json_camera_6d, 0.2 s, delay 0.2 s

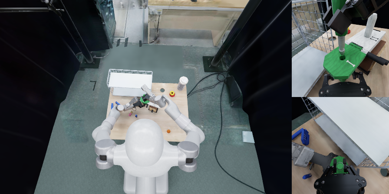R -19 -8 1337, -51 -17 84, 68 -68 27, 17. L -18 49 1461, 85 -26 47, 44 83 -35, 45. Camera 1415, -1 -38 -92
{"right": {"position": [-0.019, -0.008, 1.337], "rotation": [-0.526, -0.713, -0.463, 0.682, -0.680, 0.270], "gripper": 0.017}, "left": {"position": [-0.018, 0.049, 1.461], "rotation": [0.294, -0.501, -0.814, 0.445, 0.825, -0.348], "gripper": 0.045}}

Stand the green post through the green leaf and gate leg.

{"right": {"position": [-0.019, -0.004, 1.343], "rotation": [-0.535, -0.704, -0.467, 0.675, -0.689, 0.265], "gripper": 0.000}, "left": {"position": [-0.018, 0.049, 1.461], "rotation": [0.294, -0.501, -0.814, 0.445, 0.825, -0.348], "gripper": 0.046}}
